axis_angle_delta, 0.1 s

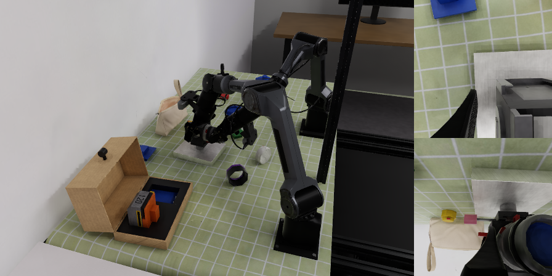R 322 -3 86, 72 -8 -69, 9 100 -2, 60. L 400 0 90, 43 -7 -90, -13 -99 1, 96. Camera 0 1059 745, 27 -81 -52, -95 -32 0

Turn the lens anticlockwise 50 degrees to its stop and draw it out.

right position: -0.1 0.4 0.1; rotation: 1.00 -0.05 -0.04 12.3; gripper: 6.0
left position: 0.0 0.0 0.0; rotation: 0.83 0.29 -0.47 0.1; gripper: 9.6
